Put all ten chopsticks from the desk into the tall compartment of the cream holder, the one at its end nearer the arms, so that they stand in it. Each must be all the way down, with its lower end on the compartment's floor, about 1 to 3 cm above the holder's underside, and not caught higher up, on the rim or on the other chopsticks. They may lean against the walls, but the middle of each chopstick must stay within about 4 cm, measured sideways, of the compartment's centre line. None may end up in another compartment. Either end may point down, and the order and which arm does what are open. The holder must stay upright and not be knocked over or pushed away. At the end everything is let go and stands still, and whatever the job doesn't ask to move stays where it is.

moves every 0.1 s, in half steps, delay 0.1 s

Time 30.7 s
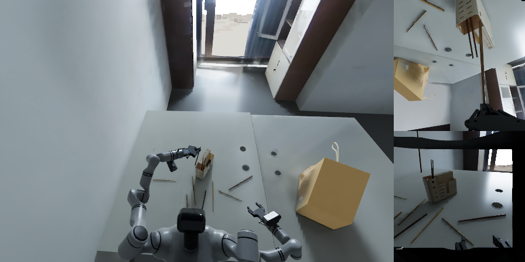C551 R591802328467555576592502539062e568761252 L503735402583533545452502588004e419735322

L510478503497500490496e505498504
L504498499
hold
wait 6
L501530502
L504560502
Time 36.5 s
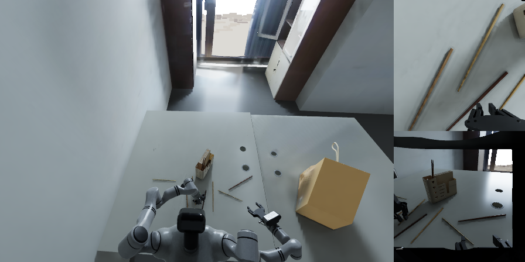C551 R591802328467555576592502539062e568761252 L502831340517598503588483545019e439741319

L449522509530548535500e528488504
L463512514524540527500e522492503
L472506516519528521500e516494501
L488502507511516511500e510496500
L497500500504508505500e503498500
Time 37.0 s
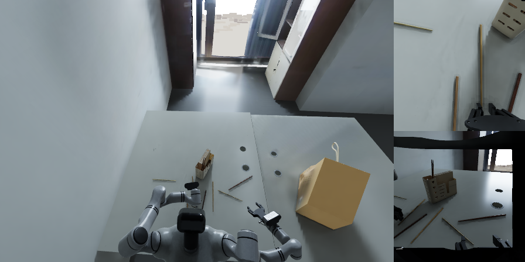C551 R591802328467555576592502539062e568761252 L492834343497598520599500514019e444739320

hold
hold
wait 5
L500516513
L498530524
L501526514
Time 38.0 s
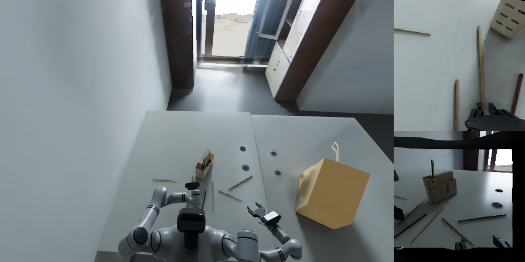C551 R591802328467555576592502539062e568761252 L492837346496598521599501513019e445739320

L504516499
L504512495499500498492e503490508
L500510497499500498492e502486509
L502504503500500497491
L502506503502500499495
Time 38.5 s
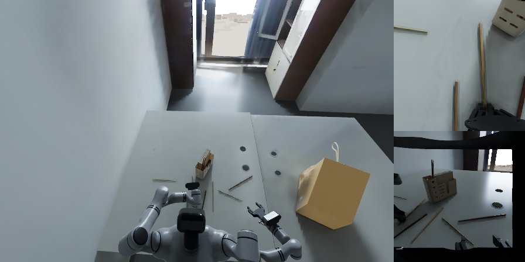C551 R591802328467555576592502539062e568761252 L492840346497598521599500512009e447738320

L500504500500500500490
L499502498500498500494
L502462499e493468523
L502420499e485444537
L497440512
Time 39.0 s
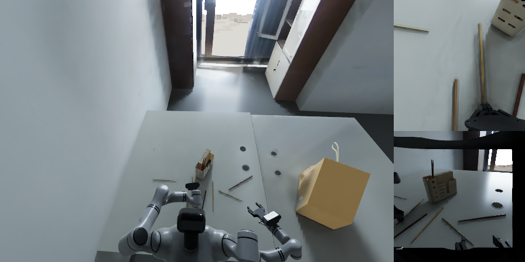C551 R591802328467555576592502539062e568761252 L493833344498598520599500512004e446736322

L493482513
hold
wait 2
L500498500498498497497e494498502
L503496498494490492497e488494504
L510490497489478486497e480490507
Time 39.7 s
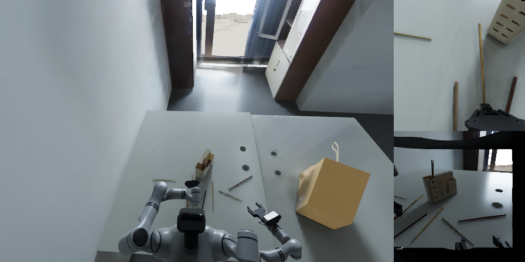C551 R591802328467555576592502539062e568761252 L492830346498598520599499514004e444731325

L522482499486468478497e473486511
L528472506482458471497e464482512
L537456515478450464497e455478514
L545438526477444460497e450474513
L552420541476438455497e446470511
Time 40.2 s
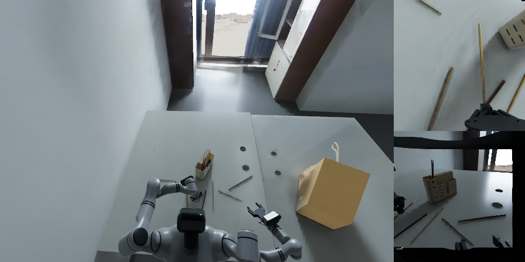C551 R591802328467555576592502539062e568761252 L502821347522597505581479555004e435726328

L554400557475436451497e442466509
L553378575474432447497e438464508
L545358594476432445497e436462502
L532342607477434444497e436460499
L517328613479436443497e437460493
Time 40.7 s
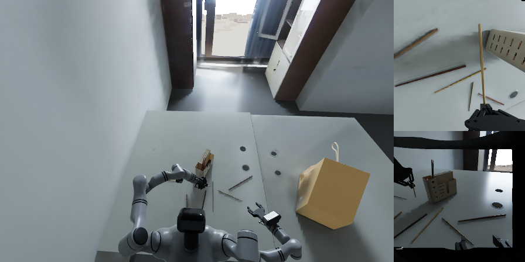C551 R591802328467555576592502539062e568761252 L515792363559581507528471592004e422719329

L501320616481440442497e439460489
L487318611482446443497e445462487
L472324605484452447497e451464485
L462336592486460453497e456466486
L457356576490466460497e463472485
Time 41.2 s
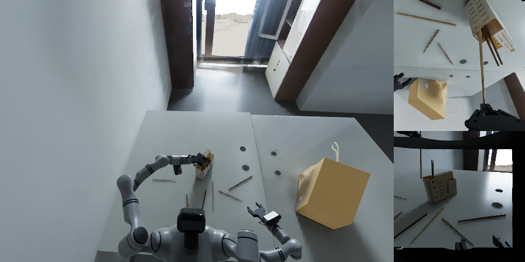C551 R591802328467555576592502539062e568761252 L514743392584544533467493594004e408709327

L459380562492472466497e469476486
L466414541496482475497e477482490
L477448525496488485497e487490493
L489478511498494494497e495496496
L497494502
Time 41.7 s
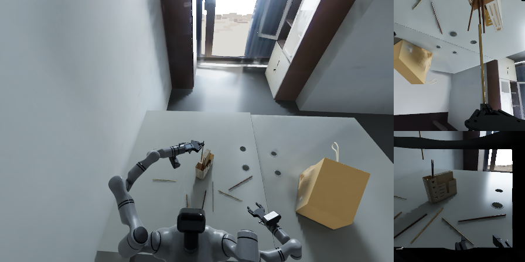C551 R591802328467555576592502539062e568761252 L507724401585530544453506588004e403705324

hold
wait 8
L500530500
L500560503
L502572499
L503568500
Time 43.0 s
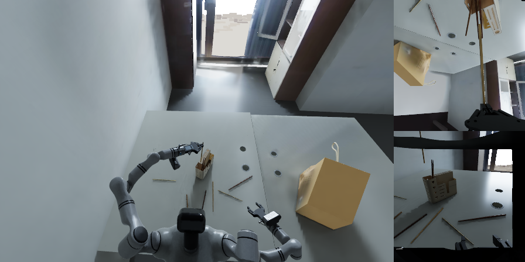C551 R591802328467555576592502539062e568761252 L507732402585530544452505588004e403711324

L504570502
L503568500
L504566499
L504572499
L505570496
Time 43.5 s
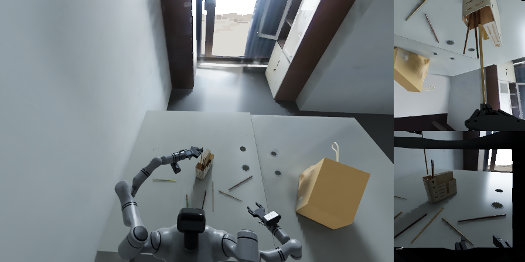C551 R591802328467555576592502539062e568761252 L506748403584529545452504588004e405722322

L504568492
L503570490
L501556489
L504554492
L503564498
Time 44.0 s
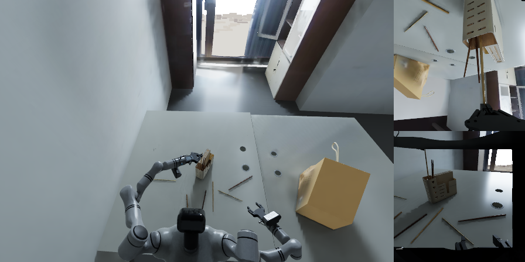C551 R591802328467555576592502539062e568761252 L506763403584529545452504588004e410733319

L505558494
L511552491
L508562497
L508554491
L513536487
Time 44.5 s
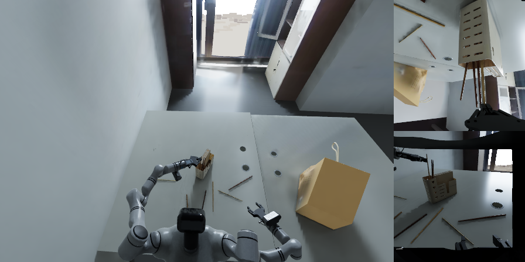C551 R591802328467555576592502539062e568761252 L506778402584530545452505587004e416740318

L509532495
L508530497
L512518493
L508508494499502498514
L505502494499502498508
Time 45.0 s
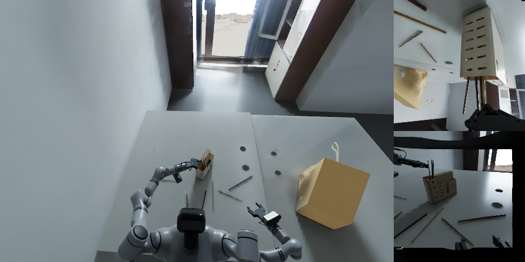C551 R591802328467555576592502539062e568761252 L506784402584530545452505587006e420742317

L497490492
L490484490
L469474486500500503508
L455466481500500503508
L464480492502498503505
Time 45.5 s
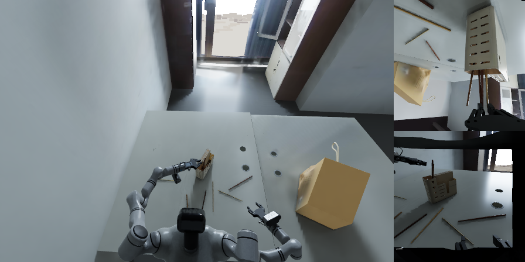C551 R591802328467555576592502539062e568761252 L502777399585529543453507588018e414742315

L484500499
L502504496
L500504497
L500504497
L500504497
hold
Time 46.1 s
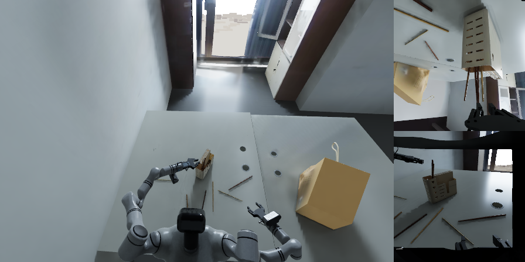C551 R591802328467555576592502539062e568761252 L500777399585529544452505588019e411741314

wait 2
L521506481502508503500e508500504
L578520430508532514500e525496516
L646540355518562527500e549490531
L675562282526588538500e569484538
L654588228535608546500e588480539
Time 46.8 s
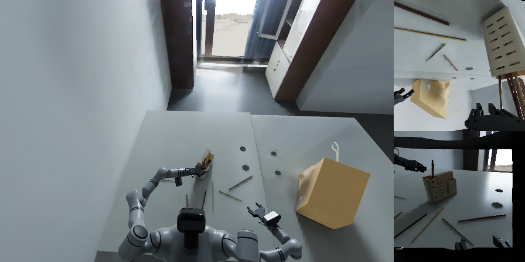C551 R591802328467555576592502539062e568761252 L523787371589544513491489599019e419739318

L596612204545622551500e601474536
L522632213550630555500e609468527
L447638263555630556500e612466517
L392628333556626553500e605468505
L369606409552614548500e596470497
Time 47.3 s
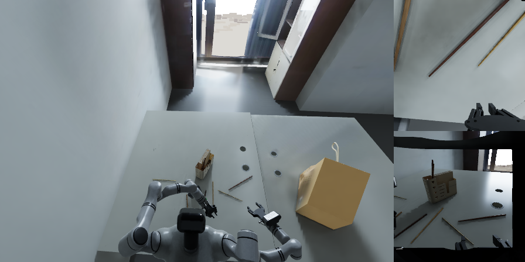C551 R591802328467555576592502539062e568761252 L524819310542584466586475545019e440733325

L376576467547596542500e581476491
L406546499536572530500e560482489
L446524509521544517500e537490492
L482506506508518507500e516496495
hold
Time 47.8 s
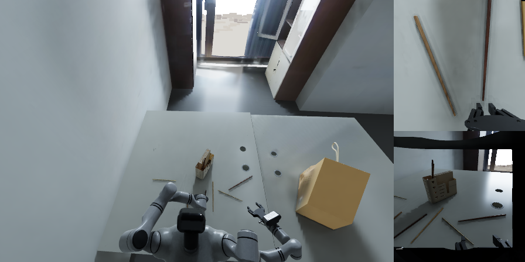C551 R591802328467555576592502539062e568761252 L499834304496598483597500477019e456728323

L503500498
L504500499
L504500499
L503498498
hold
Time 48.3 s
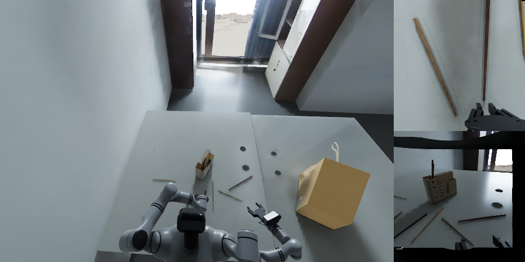C551 R591802328467555576592502539062e568761252 L499834304496598483597500477019e457728323

hold
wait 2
L511514524
L518528547
L512522531
L506512501
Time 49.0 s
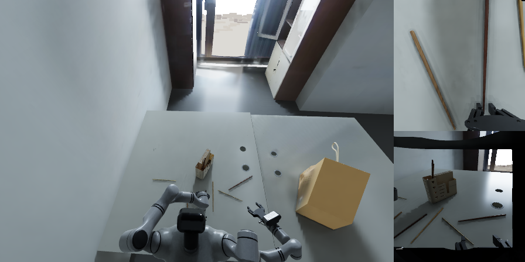C551 R591802328467555576592502539062e568761252 L502838311496599484597500476019e459730321

L502512496
L500512500500498500492
L499510498500498500492
L496508498500500500491
L497508500500500500495
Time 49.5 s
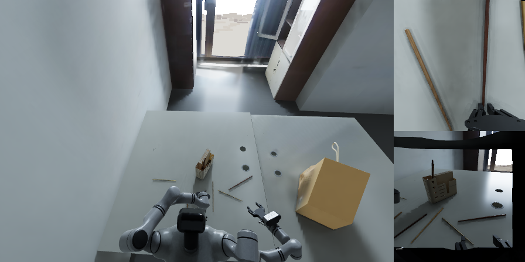C551 R591802328467555576592502539062e568761252 L502840310496598483597500477011e460731319

L497506500500500500490
L497504500501500502493
L497462500
L497420500
L497444512
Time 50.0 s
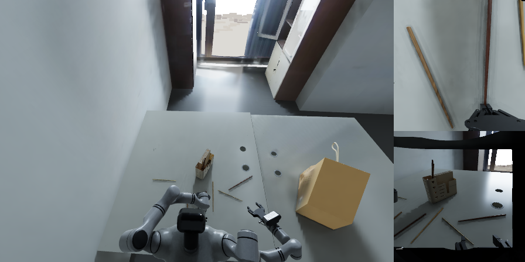C551 R591802328467555576592502539062e568761252 L503833308496598482597500476004e460729321

L495484516
L496500505
L497500502
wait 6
L519492508498494491496e489498506
L570470532497478470496e469490516
L628432571497462447496e445480527
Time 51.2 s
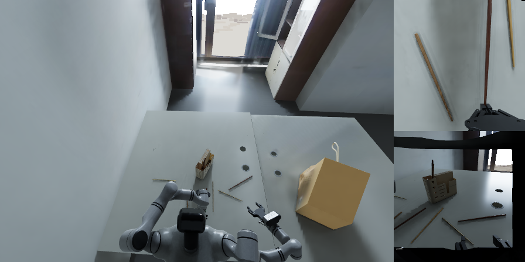C551 R591802328467555576592502539062e568761252 L508828312506598482598491483004e455724325

L649390612502452433496e428472530
L634362639505450431496e421470528
L596360635506458440496e427472520
L552400597505472461496e450482511
L516458541501488484496e480494503
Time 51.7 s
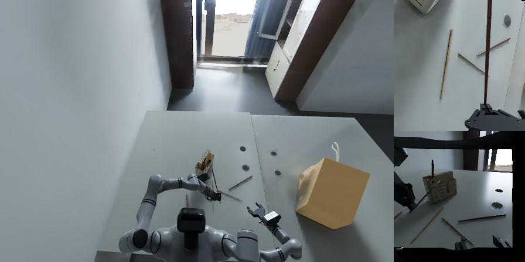C551 R591802328467555576592502539062e568761252 L537800339557582496582444514004e441719330

L503492508
hold
hold
hold
L504496499500498497496e497502500
L514488499497494492496e494502499
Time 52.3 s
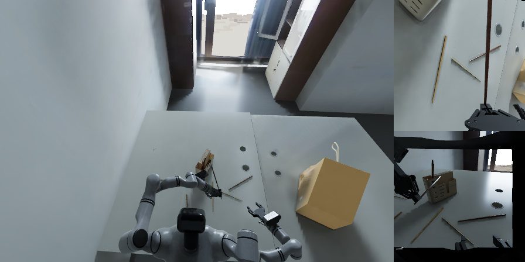C551 R591802328467555576592502539062e568761252 L538797342560580498579441517004e438718331

L527476502491488485496e489506499
L535462509486480475496e482508499
L541446514481474469496e473510498
L541436524478468464496e470512498
L540422535474462460496e466514496
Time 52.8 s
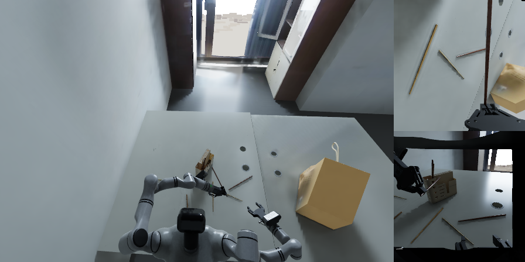C551 R591802328467555576592502539062e568761252 L547787343575566500561430536004e435720330

L531412547471460456496e462516494
L518404559469456453496e461516492
L502398574465452448496e458516492
L483400586467452450496e459516489
L462408598462450451496e459516486
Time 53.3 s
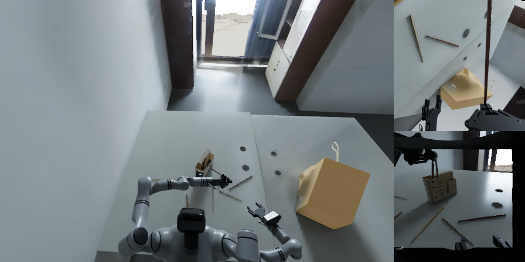C551 R591802328467555576592502539062e568761252 L552761360593528523501434575004e425724328

L444410601467452450496e458524482
L422426603464452450496e458522482
L412434598472454454496e461516482
L401450594471454456496e465514484
L397464582471458459496e467512483
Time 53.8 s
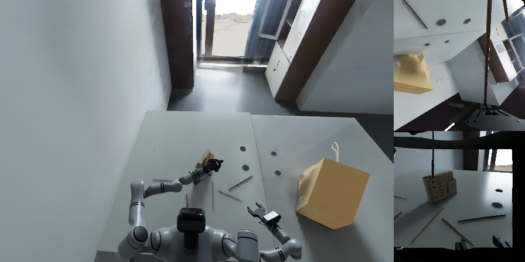C551 R591802328467555576592502539062e568761252 L533741386581500558445470578004e415728324

L398476571475464464496e471510485
L404484559481468469496e473508485
L419488545486472475496e480506487
L439496529489482483496e485504491
L464498515493490490496e490502493
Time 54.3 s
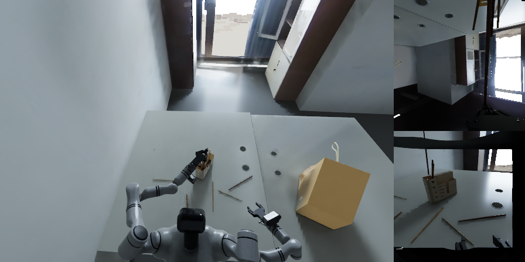C551 R591802328467555576592502539062e568761252 L511737400563493578422500563004e410731321

L484498505498496497496e495502496
L497496500
hold
L497496500
L497496500
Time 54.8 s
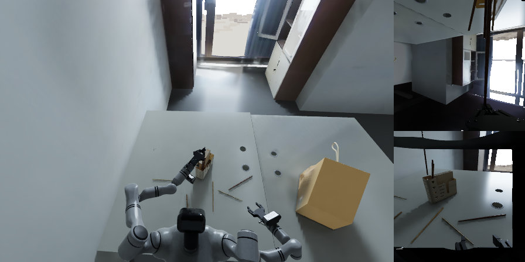C551 R591802328467555576592502539062e568761252 L510737401561494579421501561004e409731320

hold
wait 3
L498518507
L496536511501498502496
L500560503
L507572490
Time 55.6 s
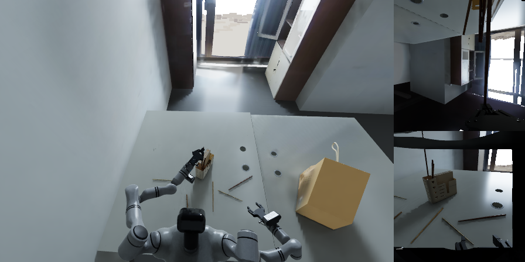C551 R591802328467555576592502539062e568761252 L508742403560492580420501560004e410735318

L509574485
L507572490
L506572495
L505568496
L508566494
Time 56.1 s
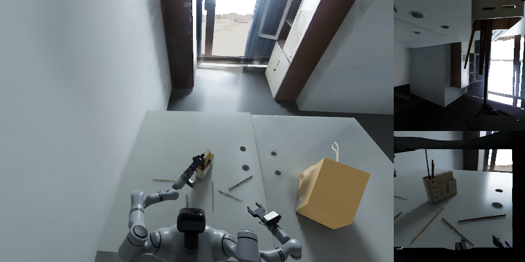C551 R591802328467555576592502539062e568761252 L508759402560493580420501560004e415743315

L506570495
L508566494
L511546494
L512536493
L511526494
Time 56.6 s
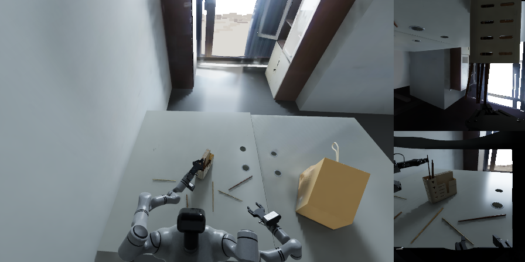C551 R591802328467555576592502539062e568761252 L508776402560493580420501560004e423748313

L511520494
L509508495503502500514
L506502495501502502507
L503492490
L495486486
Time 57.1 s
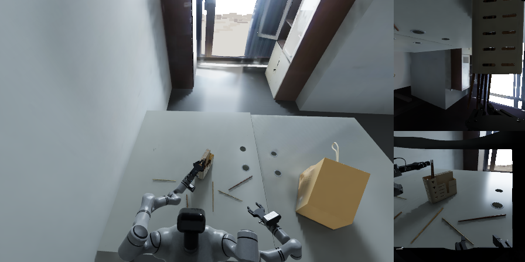C551 R591802328467555576592502539062e568761252 L509777400561493579421500561011e423749311

L476476478500500500509
L466466468500500500509e432502474
L460464468500498500506e430502468
L460468465
L477484480
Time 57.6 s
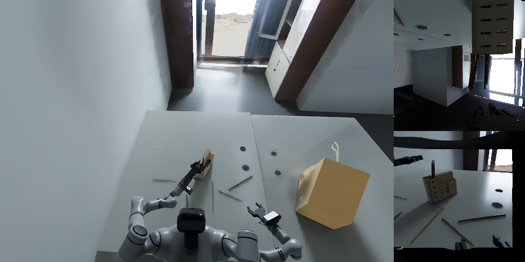C551 R591802328467555576592502539062e568761252 L503768391561492579421500561019e412748308

L486498498
hold
hold
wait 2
L496504505497498500500e500502497
L482508516492490496500e502506493
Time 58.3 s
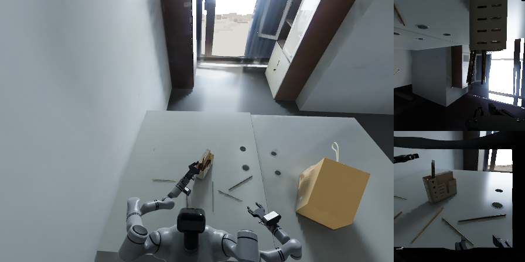C551 R591802328467555576592502539062e568761252 L501768392560493580420500560019e409749305

L465518527487480493500e507514487
L454532533480472490500e513522480
L444546533474468489500e515524476
L441560525467468487500e516526472
L441574518465468487500e518526471
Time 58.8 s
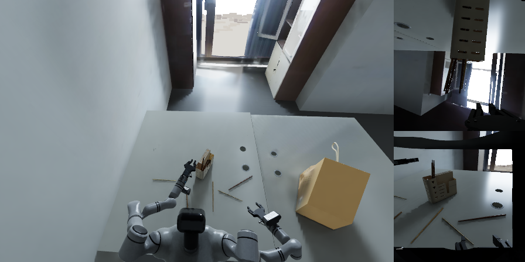C551 R591802328467555576592502539062e568761252 L487777401538506592408514537019e411753301

L452582504463472488500e519526473
L464580492465478487500e519522473
L476570485469482486500e516518475
L485554484475488491500e514514482
L497532487485494494500e509508488
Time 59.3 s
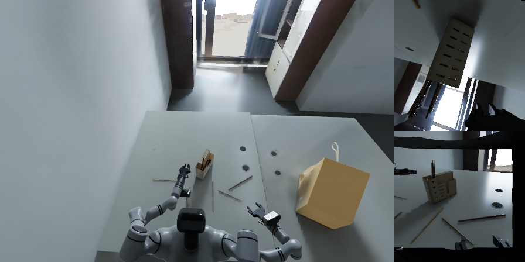C551 R591802328467555576592502539062e568761252 L477795400521530593405530512019e415758295

L501514494495498496500e504504495
L503504498
hold
hold
hold
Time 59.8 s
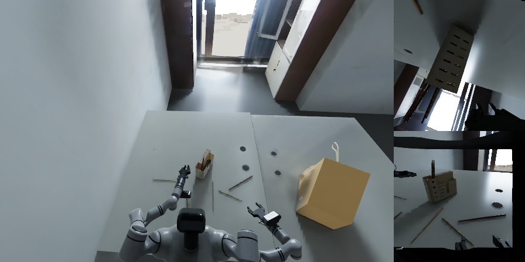C551 R591802328467555576592502539062e568761252 L477797399521532592406531511019e416758295

L497502502498498501500e502500503
L483508511495494504500e506498508
L467514523493488508500e509496515
L454524528490484510500e514494522
L445530530485482514500e519492525
L438540528479478516500e523490530
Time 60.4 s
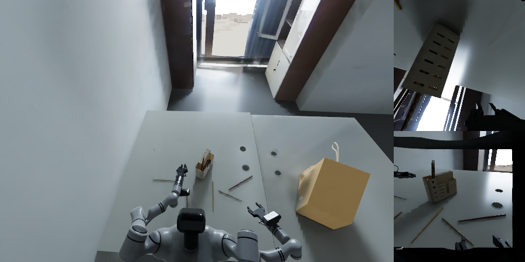C551 R591802328467555576592502539062e568761252 L468801404509539592403525499019e418757298

L438548518474476515500e528488534
L444556503468478514500e531486534
L453562485463480511500e531484534
L470566468456484509500e536482533
L489568450452490507500e538480534
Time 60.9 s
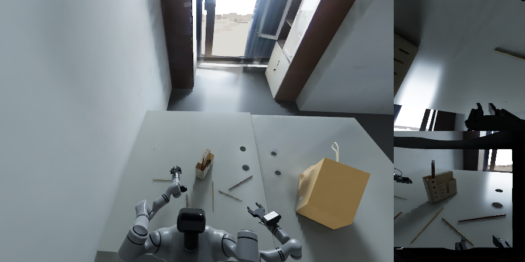C551 R591802328467555576592502539062e568761252 L450818403483567572404504473019e426753306

L512566430448494502500e539480531
L531560416446500499500e540478530
L554550406447506493500e539478525
L566538399447508490500e539478521
L575524397452512487500e537480519
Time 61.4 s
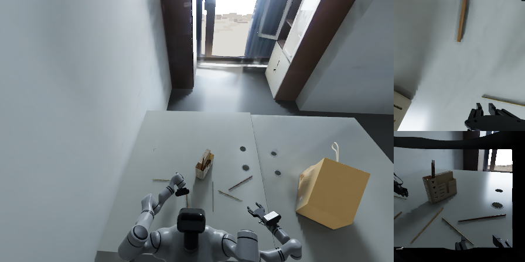C551 R591802328467555576592502539062e568761252 L457834381485594532403493475019e435748313

L578512402458514484500e531482514
L572504410461514485500e530484512
L562496427469512486500e526484511
L550492447479510489500e518488507
L528494468488506494500e511494504
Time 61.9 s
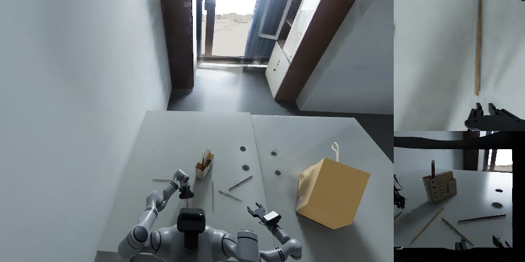C551 R591802328467555576592502539062e568761252 L474835359499600502401500488019e442745316

L511498489e507496502
L505500496
hold
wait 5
L503512475
L505526451
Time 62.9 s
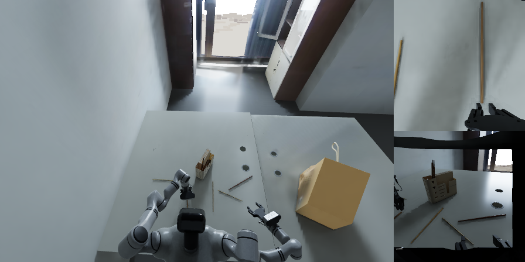C551 R591802328467555576592502539062e568761252 L476835357500600501401500489019e442745316

L502526453
L500516480e486502501
L499512498e487490513
L495508506500500500491
L495506506500500500491
